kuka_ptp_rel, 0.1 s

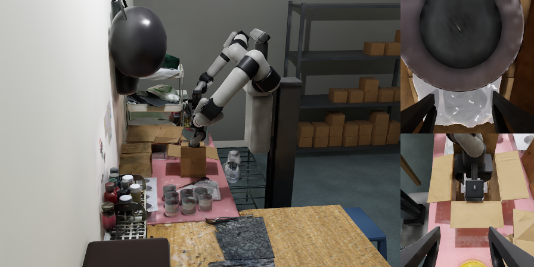R joints -43 103 -76 -112 31 -34 -51, 246 -264 241, 6 76 -64, 100 -8 0, 50. L joints -47 6 -94 -86 30 62 -13, 282 -65 30, 0 -5 -100, -100 8 0, 56. Camera 453 1796 897, -10 -93 -34, -99 11 0

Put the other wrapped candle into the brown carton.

R: GRIP(50.0)
L: PTP_REL {A1 0.00, A2 0.12, A3 0.02, A4 -0.21, A5 -0.03, A6 -0.07, A7 0.05}
L: GRIP(60.7)
